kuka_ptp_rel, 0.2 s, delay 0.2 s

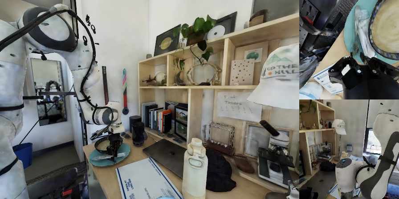R joints -2 11 18 -149 -16 152 79, 387 122 47, -10 -9 -99, 75 65 -13, 36. Camera 161 -484 482, 65 75 -12, 76 -65 -1

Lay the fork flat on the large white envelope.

PTP_REL {A1 0.39, A2 0.51, A3 -0.22, A4 -0.10, A5 -0.56, A6 0.54, A7 0.73}
GRIP(35.4)
